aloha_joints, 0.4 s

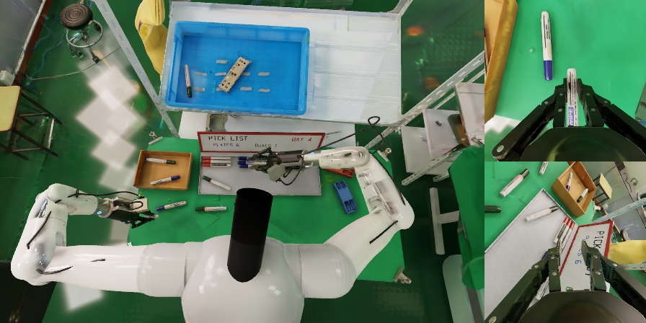R joints 84 -39 -55 77 -58 -66 -38, 395 -37 194, 13 81 -57, 66 36 66, 33. L joints -91 2 79 -70 62 80 11, 187 394 71, -1 -40 -92, -97 -22 10, 17. Camera 32 10 1247, 33 -1 -94, 1 -100 1
[-1.589, 0.038, 1.378, -1.224, 1.088, 1.389, 0.195, 0.17, 1.472, -0.677, -0.958, 1.341, -1.017, -1.156, -0.669, 0.34]

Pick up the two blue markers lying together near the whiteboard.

[-1.600, 0.033, 1.368, -1.202, 1.092, 1.399, 0.189, 0.00, 1.073, -0.652, -0.623, 1.239, -0.649, -1.289, -1.482, 0.35]
